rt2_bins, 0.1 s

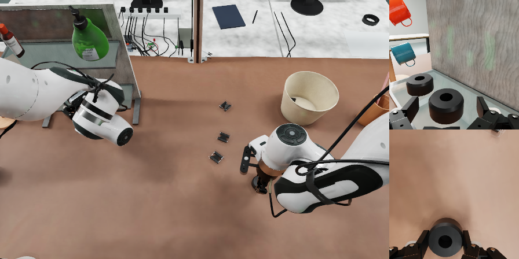R 327 -234 19, 0 1 -100, 97 -25 0, 52. L 627 488 128, 64 74 -21, 76 -66 1, 85. Camera 14 2 887, 53 0 -85, 2 -100 1

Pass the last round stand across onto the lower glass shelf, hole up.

0 129 129 133 128 129 128 222 121 120 131 128 128 127 14
